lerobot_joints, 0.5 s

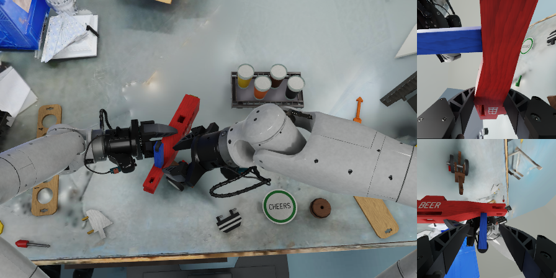R joints 52 -52 -42 -120 -50 -26 -12, 338 72 330, 9 73 -68, -89 37 27, 59. L joints -34 -52 80 -97 15 -43 60, 413 74 247, 11 -99 -13, -25 10 -96, 46. Camera 120 6 1026, 34 -2 -94, -5 -100 0
{"right_j1.pos": 51.9, "right_j2.pos": -52.4, "right_j3.pos": -41.9, "right_j4.pos": -119.8, "right_j5.pos": -49.6, "right_j6.pos": -26.1, "right_j7.pos": -12.4, "right_grip.pos": 66, "left_j1.pos": -34.2, "left_j2.pos": -52.0, "left_j3.pos": 80.4, "left_j4.pos": -97.0, "left_j5.pos": 14.8, "left_j6.pos": -43.5, "left_j7.pos": 60.1, "left_grip.pos": 51}

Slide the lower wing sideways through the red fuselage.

{"right_j1.pos": 46.3, "right_j2.pos": -46.9, "right_j3.pos": -40.6, "right_j4.pos": -119.8, "right_j5.pos": -43.0, "right_j6.pos": -26.4, "right_j7.pos": -10.6, "right_grip.pos": 67, "left_j1.pos": -34.2, "left_j2.pos": -52.0, "left_j3.pos": 80.4, "left_j4.pos": -97.0, "left_j5.pos": 14.9, "left_j6.pos": -43.5, "left_j7.pos": 60.1, "left_grip.pos": 0}
